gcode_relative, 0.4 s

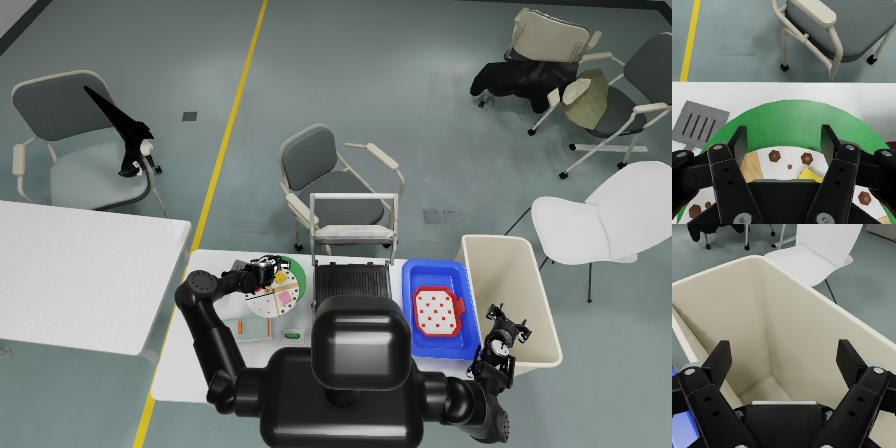R 374 -610 151, 72 -54 -44, -60 -80 -1, 87. L 496 270 176, 55 4 -83, 4 -100 -2, 66. Camera -135 25 1423, 55 2 -84, 7 -100 2

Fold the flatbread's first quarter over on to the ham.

T1 G91 G1 X0.0 Y0.0 Z0.0 A0.0 B0.0 C0.0 S87.4
T2 G91 G1 X1.5 Y4.2 Z2.3 A-1.8 B-0.9 C1.0 S36.0
